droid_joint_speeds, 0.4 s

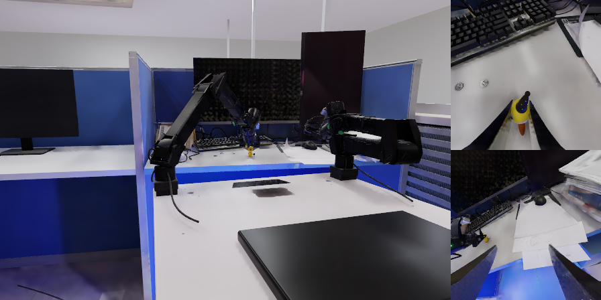R joints -6 1 3 -19 5 23, 230 -341 123, 93 -16 -32, -27 -89 -35, 86. L joints -48 139 101 -5 -20 -14, 457 -118 41, 70 -30 -65, -40 -92 -1, 26. Camera -847 330 293, 95 -24 -19, -24 -97 0

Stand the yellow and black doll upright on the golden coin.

[0.00, 0.00, 0.00, 0.00, 0.00, 0.00, 0.00, 0.00, 0.00, 0.01, 0.00, 0.00, 0.00, 1.00]
